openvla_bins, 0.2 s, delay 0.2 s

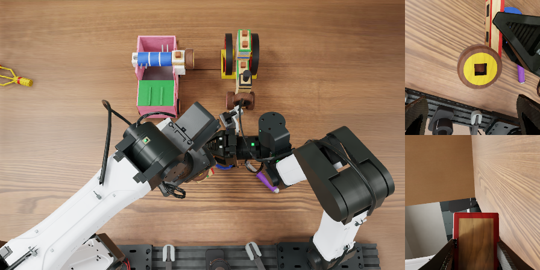R -6 36 828, -99 5 14, 15 39 91, 31. L -29 71 714, 17 20 96, 83 -55 -3, 72. Camera 905, -1 -32 -95

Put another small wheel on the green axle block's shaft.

128 125 129 128 129 130 0 136 113 118 146 139 125 204
